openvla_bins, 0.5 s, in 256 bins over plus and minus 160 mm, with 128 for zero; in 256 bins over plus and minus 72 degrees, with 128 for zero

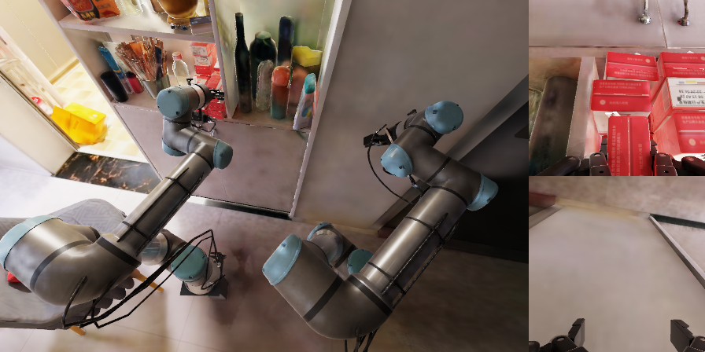R 415 -113 833, -1 7 100, -100 -4 0, 87. L -192 -320 867, 16 -43 89, -98 -15 10, 39. Camera 1056, 1 -56 -83

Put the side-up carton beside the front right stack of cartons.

128 128 128 128 128 128 254 128 128 128 128 128 128 15
